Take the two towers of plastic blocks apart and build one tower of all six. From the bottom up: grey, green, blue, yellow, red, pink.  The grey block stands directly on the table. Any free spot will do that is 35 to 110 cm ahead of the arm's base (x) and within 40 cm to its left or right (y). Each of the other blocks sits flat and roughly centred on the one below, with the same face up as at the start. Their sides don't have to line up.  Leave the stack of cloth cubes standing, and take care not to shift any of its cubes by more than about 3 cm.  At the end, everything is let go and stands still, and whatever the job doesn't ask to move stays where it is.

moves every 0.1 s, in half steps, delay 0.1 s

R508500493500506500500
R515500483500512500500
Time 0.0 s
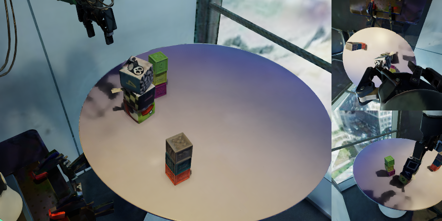C544 R452624452509599487429515569088e384529361

R530502465503526500500
R545504449503538500500
R556506434504548498500
R558506428507554498500
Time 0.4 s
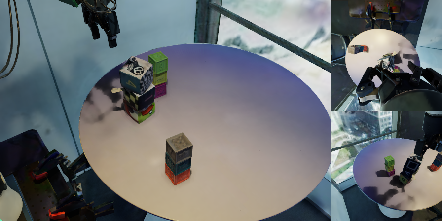C544 R458625447507599487439515578088e385529361

R559508427507556498500
R556510427508556496500
R555512429508558496500
R554514430508558496500
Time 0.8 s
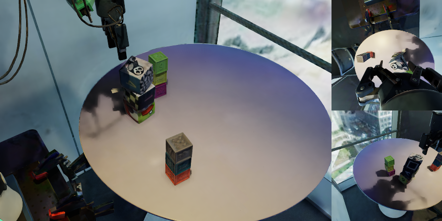C544 R468627436504599486462514592088e386529360

R554516430510558497500
R552518432510558497500
R552522432510558497500
R553524435508558496500
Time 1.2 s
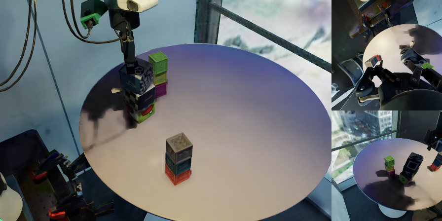C544 R477630424502599488490512599088e387529359

R554526436508558496500
R555530439508558496500
R557532440510558497500
R559536439508560499500
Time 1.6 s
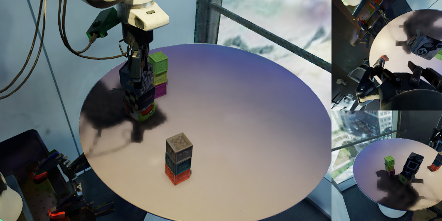C544 R486634414501600490517509598088e389529358

R559536439508560499500
R560538442508560499500
R559538444508558499500
R560540445508558499500
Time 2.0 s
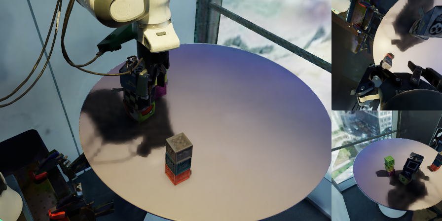C544 R494639404500600493545506589088e394530358

R561540443507558498500
R563540444507558498500
R562536449507556498500
R556532457508550499500
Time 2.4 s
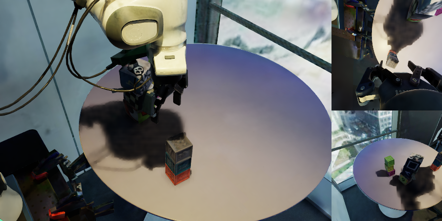C544 R502645394500600495567504574088e399530359

R550526465507544498500
R536516482506530499500
R530516490506526499500
R524518495506522499500
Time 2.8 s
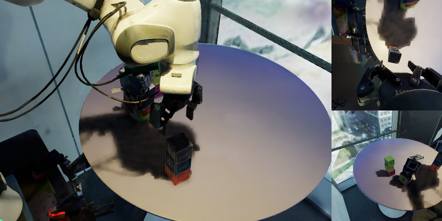C544 R507649388500600497579502562088e404531359

R521520495504522498500
R519520494503520500500
R518518496503520500500
R517512497503514500500
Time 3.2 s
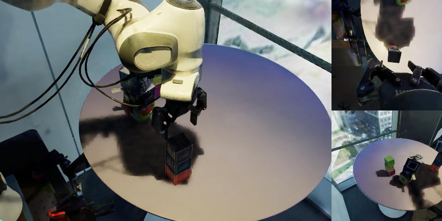C544 R509652387500600498584501554088e406532359

R514512501503514500500
R513514502504514498500
R510516503506516499500
R508512503504512501500
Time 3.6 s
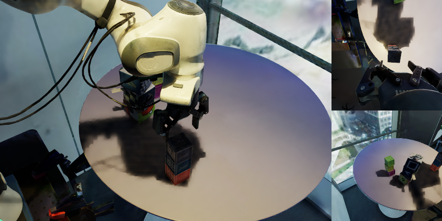C544 R510654387500600498586501551088e408532359

R506508502503508500500
R506504502503506500500
R508500503503506500500
R506500502503506500500
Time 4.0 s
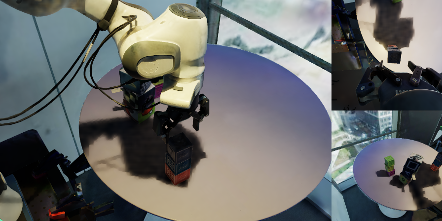C544 R510655387499600499587501549088e408533360

R506500502
R506500502
R506500502
R506500502
R506500502
R506500502
R504500501
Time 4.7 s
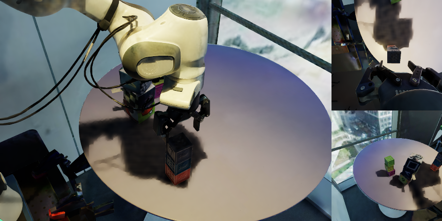C544 R510655387500600500588501547088e409533360

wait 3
R496516505
R492532507
R490560507
R488582506
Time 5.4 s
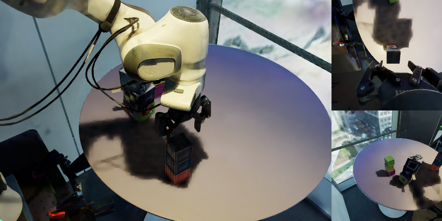C544 R511658387500600500588500547088e411534360

R488580506
R490570507
R491542509500498500460
R492520507500498500460
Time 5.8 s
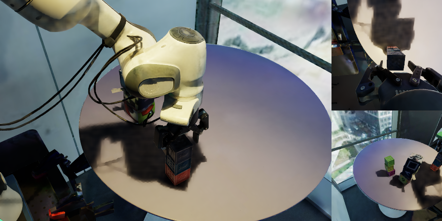C544 R510669387499600500588501547086e416535362

R491504509501498498460
R491498509501498498460
R490496507501498498460
R488498506500498500460
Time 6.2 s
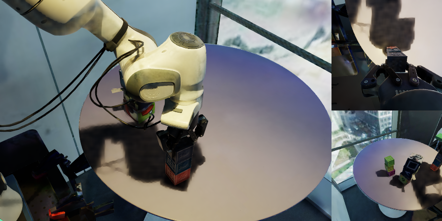C544 R511670387500600500589500547055e417536362

R488498506500498500460
R488498506500498500460
R488498506500498500460
R488498506
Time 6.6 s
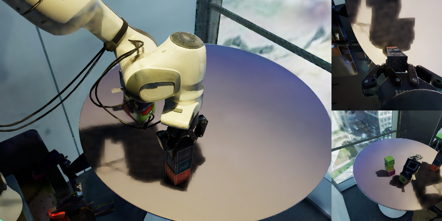C544 R510670387500600500588500547055e417536362

R488498506
R488498506
R489498505
R490480503
R494462501
R507438515
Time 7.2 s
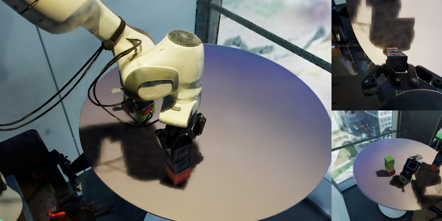C544 R509669388500600500588500548055e415535362

R518418526
R533430546499500502490
R547452564499498502490
R556478573
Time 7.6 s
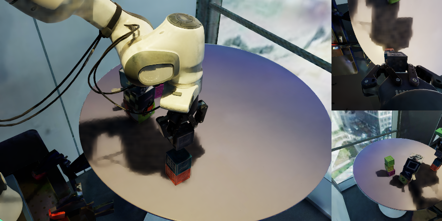C544 R512660395502600501587498549055e413535363

R549496555496498505490
R554518555497498508490
R560532554495496506490
R567538561496496505490
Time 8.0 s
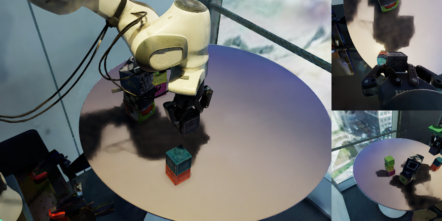C544 R517660405502600501586497551055e418537366

R559534551496496505490
R559540551496496505490
R561546552496496505490
R565554557495494504490
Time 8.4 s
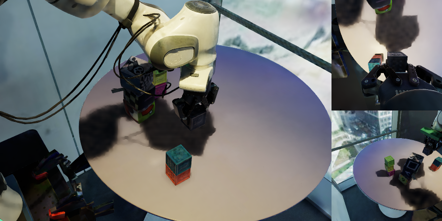C544 R522665414502600502584498553055e426542371

R557548547495496504490
R555558543495496504490
R556564539495494504490
R557572537496494502490
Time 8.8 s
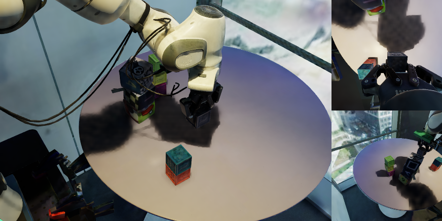C544 R527673422500600502583499556055e433549375

R553564529494494501490
R549564521494496501490
R545562513496496499490
R541556508
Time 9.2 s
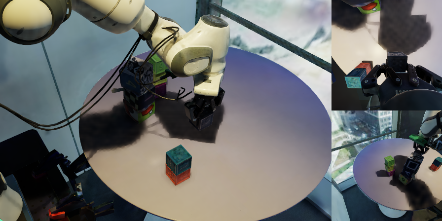C544 R530682427499600502582500558055e439555379

R538552503
R534544500
R533534499
R531526495495498496490
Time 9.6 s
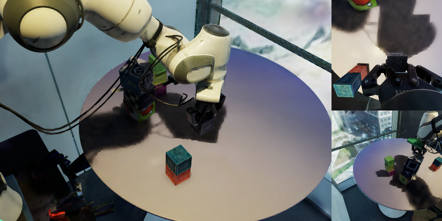C544 R531688429498600502582500558055e442559381

R529524494495498496490
R528524493
R526526492
R527526490
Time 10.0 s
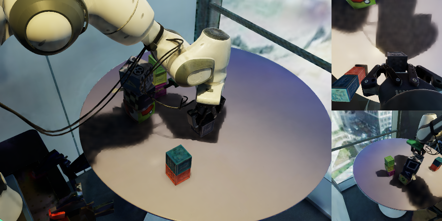C544 R531691429498600501581500558055e443561382

R527522490
R527516490
R527510490
R525506489
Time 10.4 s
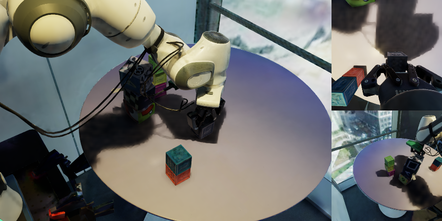C544 R531693429498600501581500558055e444562382

R525506489
R523506489
R518506489
R518506489
